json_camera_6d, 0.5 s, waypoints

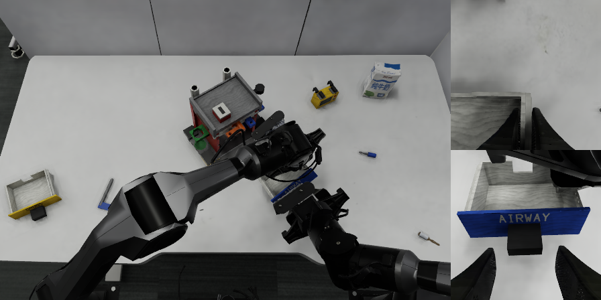R 166 107 745, -7 -28 96, 76 -64 -13, 48. L 165 16 811, 26 12 96, 76 -64 -12, 7. Camera 840, 0 -43 -90
{"right": {"position": [0.166, 0.107, 0.745], "rotation": [-0.647, -0.720, -0.253, 0.760, -0.636, -0.133], "gripper": 0.048}, "left": {"position": [0.165, 0.016, 0.811], "rotation": [-0.602, -0.757, 0.254, 0.757, -0.642, -0.121], "gripper": 0.007}}

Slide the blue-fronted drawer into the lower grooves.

{"right": {"position": [0.163, 0.100, 0.771], "rotation": [-0.647, -0.721, -0.249, 0.759, -0.639, -0.125], "gripper": 0.048}, "left": {"position": [0.165, 0.016, 0.811], "rotation": [-0.602, -0.757, 0.253, 0.756, -0.643, -0.122], "gripper": 0.000}}
